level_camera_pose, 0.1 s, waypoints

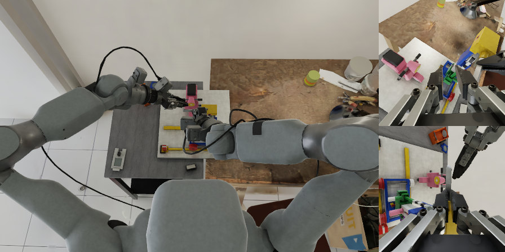R 6 933 471, -23 69 69, 1 -71 71, 8. L -30 947 513, 73 66 17, 48 -32 -81, 19. Camera 1229, -1 91 40, 100 1 0
R501733368477569569501429571008 L492737378573566517548468419019

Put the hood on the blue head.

R502734368477569569502429571000 L492737378574565518548467419020
